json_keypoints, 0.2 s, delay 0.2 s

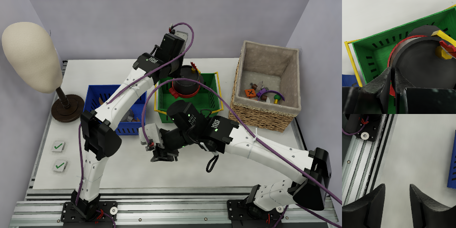R 127 64 242, -14 84 -53, 96 23 12, 34. L 473 -19 250, 75 -27 -61, -34 -94 0, 6. Camera -162 3 941, 53 0 -85, -1 -100 0
{"right": {"points": [144.2, -36.8, 305.3, 101.6, 57.2, 238.5, 153.3, 69.8, 244.8]}, "left": {"points": [383.7, 13.5, 323.6, 468.9, -30.7, 250.4, 477.6, -6.4, 250.4]}}

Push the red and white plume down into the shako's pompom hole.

{"right": {"points": [144.2, -36.9, 305.3, 101.2, 57.0, 238.4, 153.6, 69.9, 244.9]}, "left": {"points": [393.3, 12.1, 276.2, 472.0, -34.8, 198.0, 479.7, -16.3, 197.2]}}
